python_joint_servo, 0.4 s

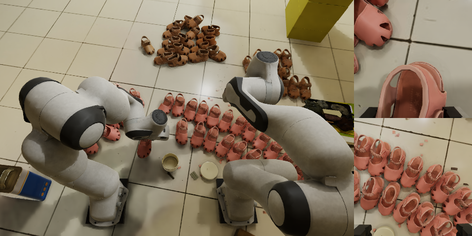R joints 1 -39 -1 -159 -1 120 44, 323 -312 322, -1 -1 -100, 3 -100 1, 78. L joints -19 1 -17 -165 40 153 -31, 252 139 95, 7 31 -95, 3 -95 -31, 56. Camera -182 -6 1109, 48 -1 -88, 0 -100 1
right.servo_j([0.009, -0.686, -0.010, -2.782, -0.019, 2.089, 0.768])
right.gripper.move(0.078)
left.servo_j([-0.336, 0.016, -0.299, -2.875, 0.703, 2.662, -0.534])
left.gripper.move(0.056)

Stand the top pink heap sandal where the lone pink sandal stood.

left.servo_j([-0.346, 0.165, -0.281, -2.815, 0.876, 2.689, -0.699])
left.gripper.move(0.053)
